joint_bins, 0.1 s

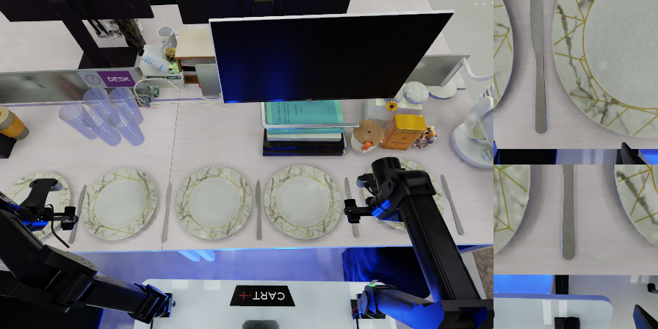R joints 2 79 68 -79 0 0, 221 -297 127, -1 0 -100, 2 -100 0, 87. L joints 57 103 90 -70 12 56, 223 586 127, 25 -1 -97, 1 -100 1, 87. Camera 7 11 927, 43 4 -90, 0 -100 -4

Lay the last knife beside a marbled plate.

done
